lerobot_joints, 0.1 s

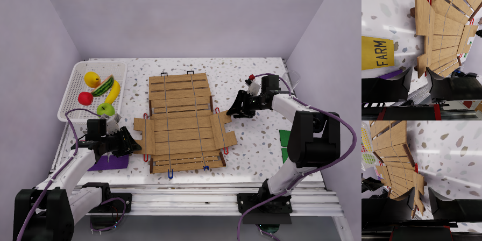R joints -3 101 62 -25 -36 9, 364 -215 71, 39 57 -72, 8 -81 -59, 40. L joints 0 62 23 -19 29 -23, 210 208 44, 47 -48 -74, 9 -81 58, 41. Camera -118 14 850, 50 0 -87, 0 -100 0
{"right_j1.pos": -2.6, "right_j2.pos": 100.9, "right_j3.pos": 62.2, "right_j4.pos": -24.8, "right_j5.pos": -35.7, "right_j6.pos": 9.0, "right_grip.pos": 46, "left_j1.pos": 0.0, "left_j2.pos": 61.7, "left_j3.pos": 22.8, "left_j4.pos": -19.1, "left_j5.pos": 28.7, "left_j6.pos": -22.7, "left_grip.pos": 47}

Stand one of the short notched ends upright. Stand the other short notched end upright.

{"right_j1.pos": -2.5, "right_j2.pos": 100.9, "right_j3.pos": 62.4, "right_j4.pos": -25.5, "right_j5.pos": -34.2, "right_j6.pos": 9.1, "right_grip.pos": 45, "left_j1.pos": -0.1, "left_j2.pos": 61.0, "left_j3.pos": 22.8, "left_j4.pos": -18.5, "left_j5.pos": 27.6, "left_j6.pos": -23.0, "left_grip.pos": 46}
